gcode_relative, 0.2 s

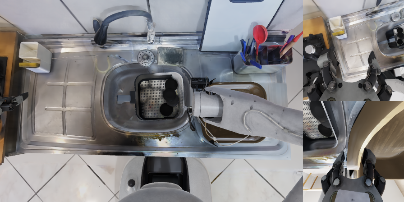R 353 -147 62, -2 -4 -100, 0 -100 4, 56. L 406 522 269, 64 -18 -74, -26 -97 0, 89. Camera 296 -12 972, 11 8 -99, 1 -100 -8

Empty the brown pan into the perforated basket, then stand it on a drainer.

T1 G91 G1 X0.0 Y0.0 Z0.0 A0.3 B0.0 C-0.1 S71.9
T2 G91 G1 X0.0 Y0.0 Z0.0 A0.0 B0.0 C0.0 S89.6
